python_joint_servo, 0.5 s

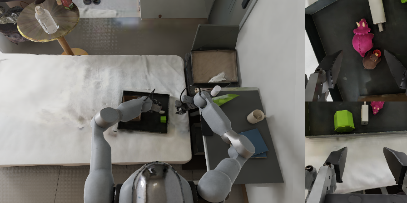R joints -15 47 -26 73 2 -23 -64, 552 -189 153, 14 40 -91, 98 -18 7, 54. L joints -15 -84 98 -55 -29 9 24, 617 -32 71, 31 -27 -91, -83 40 -40, 61. Camera 41 17 1451, 41 -2 -91, -3 -100 1
right.servo_j([-0.269, 0.828, -0.454, 1.267, 0.028, -0.397, -1.113])
right.gripper.move(0.054)
left.servo_j([-0.269, -1.472, 1.710, -0.952, -0.504, 0.161, 0.419])
left.gripper.move(0.061)

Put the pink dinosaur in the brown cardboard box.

left.servo_j([-0.164, -1.534, 1.671, -0.775, -0.435, 0.103, 0.438])
